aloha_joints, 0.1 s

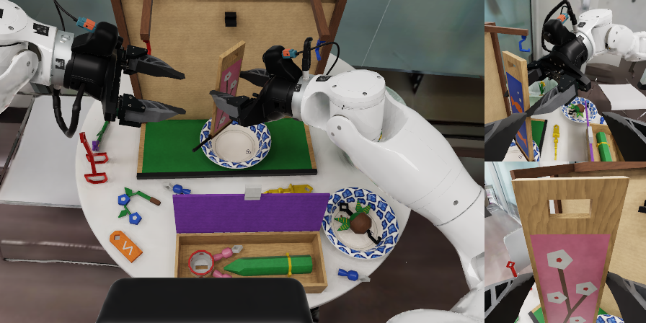R joints -44 -37 46 -111 71 35 3, 507 -38 312, 63 71 -31, 73 -68 -8, 59. L joints 22 -31 -31 -94 -64 27 -57, 431 44 371, 4 -95 -32, -99 -7 9, 70. Camera 3 -3 847, 53 -8 -84, -6 -100 6
[0.391, -0.538, -0.540, -1.644, -1.125, 0.474, -0.989, 0.99, -0.771, -0.652, 0.795, -1.937, 1.237, 0.608, 0.055, 0.85]

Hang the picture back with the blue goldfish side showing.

[0.336, -0.684, -0.537, -1.505, -1.076, 0.473, -1.107, 1.00, -0.737, -0.626, 0.778, -1.892, 1.199, 0.587, 0.242, 0.25]
